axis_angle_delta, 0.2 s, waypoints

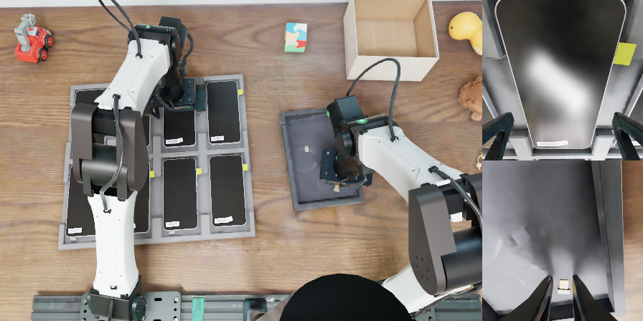R 271 -187 24, -2 0 -100, -18 -98 0, 20. L 432 175 35, -9 -1 -100, 6 -100 0, 91. Camera 18 15 885, 33 1 -94, 0 -100 -2

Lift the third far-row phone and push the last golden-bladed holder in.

right position: -0.1 -0.1 -0.4; rotation: 0.35 0.05 0.94 0.1; gripper: 2.0
left position: -0.9 0.1 -1.4; rotation: 0.18 0.98 0.00 1.6; gripper: 9.2
